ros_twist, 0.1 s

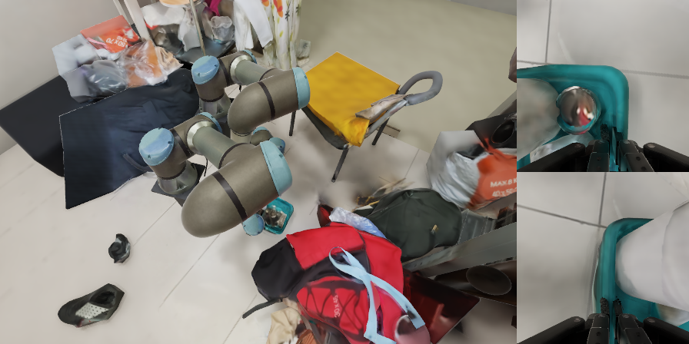R 301 -202 79, -14 35 -93, 23 92 31, 7. L 305 -46 75, -10 -29 -95, 23 92 -31, 7. Camera 473 -548 1157, -19 48 -86, 96 28 -5

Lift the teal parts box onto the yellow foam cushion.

right_twist: {linear: {x: -0.004, y: 0.001, z: 0.028}, angular: {x: 0.00, y: 0.00, z: 0.00}}
right_gripper: {position: 0.000}
left_twist: {linear: {x: -0.003, y: 0.002, z: 0.029}, angular: {x: 0.00, y: 0.00, z: 0.00}}
left_gripper: {position: 0.000}
